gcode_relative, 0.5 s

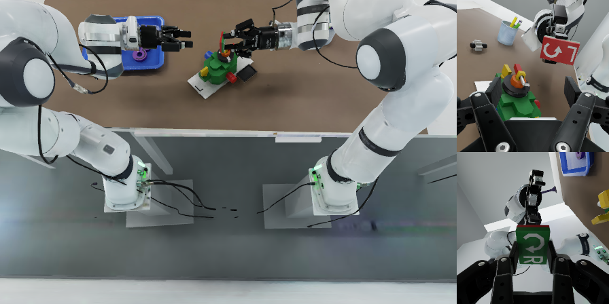R 370 18 211, -16 99 5, -29 0 -96, 39. L 391 141 194, 11 -98 -18, -90 -17 41, 74. Camera -281 14 1001, 31 -1 -95, 1 -100 1

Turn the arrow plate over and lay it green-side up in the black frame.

T1 G91 G1 X4.3 Y-20.5 Z-15.5 A-18.8 B5.3 C-5.5 S0.2
T2 G91 G1 X11.2 Y37.1 Z-2.8 A17.8 B8.2 C5.6 S74.0
